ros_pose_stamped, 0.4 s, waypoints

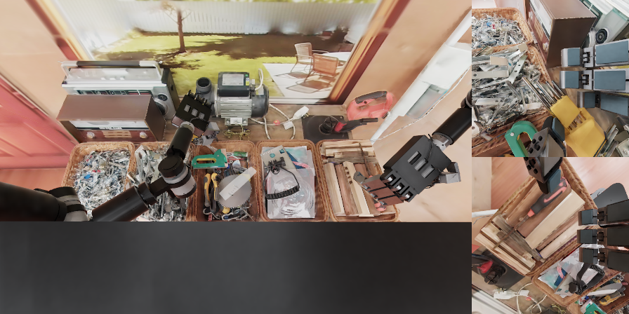R 289 -480 202, 38 -8 -92, 9 -99 12, 60, tips -113 -58 135, -121 -126 136, -96 -146 136, -73 -166 129. L 499 151 150, -21 43 -88, 89 45 1, 17, tips -110 68 130, -110 112 118, -67 108 120, -45 126 114. Base. Head 0 63. Camera 42 0 864, 45 -1 -89, 0 -100 1
right_pose: {position: {x: 0.2890, y: -0.4804, z: 0.2016}, orientation: {x: 0.979, y: 0.053, z: 0.192, w: 0.049}}
right_gripper: {position: 0.0603}
right_thumb: {thumb_x: -0.1128, thumb_y: -0.0584, thumb_z: 0.1354}
right_index: {index_x: -0.1207, index_y: -0.1264, index_z: 0.1362}
right_middle: {middle_x: -0.0961, middle_y: -0.1457, middle_z: 0.1357}
right_ring: {ring_x: -0.0730, ring_y: -0.1658, ring_z: 0.1287}
left_pose: {position: {x: 0.4986, y: 0.1509, z: 0.1497}, orientation: {x: -0.505, y: -0.828, z: -0.133, w: 0.206}}
left_gripper: {position: 0.0172}
left_thumb: {thumb_x: -0.1100, thumb_y: 0.0675, thumb_z: 0.1297}
left_index: {index_x: -0.1102, index_y: 0.1122, index_z: 0.1180}
left_middle: {middle_x: -0.0671, middle_y: 0.1076, middle_z: 0.1204}
left_ring: {ring_x: -0.0453, ring_y: 0.1265, ring_z: 0.1138}
base: {forward: 0.0000, left: 0.0000, turn_left: 0.000}
head: {pan: 0.000, tilt: 1.100}

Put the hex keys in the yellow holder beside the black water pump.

right_gripper: {position: 0.0600}
right_thumb: {thumb_x: -0.1128, thumb_y: -0.0591, thumb_z: 0.1349}
right_index: {index_x: -0.1206, index_y: -0.1262, index_z: 0.1362}
right_middle: {middle_x: -0.0967, middle_y: -0.1464, middle_z: 0.1357}
right_ring: {ring_x: -0.0726, ring_y: -0.1653, ring_z: 0.1287}
left_pose: {position: {x: 0.5233, y: 0.1931, z: 0.1419}, orientation: {x: -0.494, y: -0.833, z: -0.129, w: 0.213}}
left_gripper: {position: 0.0161}
left_index: {index_x: -0.1100, index_y: 0.1121, index_z: 0.1181}
left_middle: {middle_x: -0.0670, middle_y: 0.1074, middle_z: 0.1204}
